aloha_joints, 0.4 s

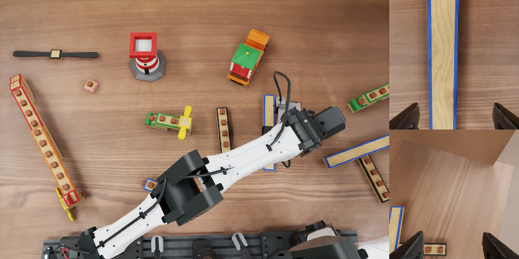R joints -70 65 70 -55 0 0, 100 -535 266, 20 -61 -77, -95 -32 1, 48. L joints -65 143 131 -68 -13 -58, 261 -208 61, 27 -5 -96, -9 -100 3, 61. Camera 27 25 885, 31 -2 -95, -3 -100 1
[-1.134, 2.496, 2.279, -1.181, -0.227, -1.014, 0.64, -1.219, 1.135, 1.225, -0.959, 0.008, 0.004, 0.51]

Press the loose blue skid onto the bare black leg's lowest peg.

[-1.104, 2.500, 2.165, -1.082, -0.216, -0.965, 0.65, -1.219, 1.135, 1.225, -0.959, 0.008, 0.004, 0.52]
